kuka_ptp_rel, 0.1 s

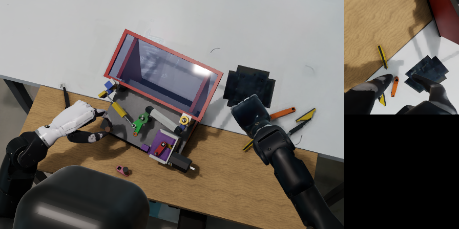R joints -59 -46 51 1 -35 -2 35, 529 -164 135, 25 0 -97, 62 76 16, 29, tips 2 89 168, 1 139 182, -12 97 120, -32 101 120, -51 103 119. L joints -15 26 9 -34 22 14 -47, 385 154 181, 15 -75 -64, 89 -18 41, 12, tips -13 112 155, -13 153 160, 5 116 106, 20 117 104, 41 119 105. Camera -16 -147 1315, 39 13 -91, 31 -95 0

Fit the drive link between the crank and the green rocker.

R: PTP_REL {A1 0.06, A2 0.78, A3 1.86, A4 0.86, A5 -3.97, A6 1.67, A7 -0.02}
R: GRIP(34.3)
L: PTP_REL {A1 -0.19, A2 -1.04, A3 1.44, A4 0.29, A5 0.99, A6 -1.72, A7 -1.95}
L: GRIP(0.0)
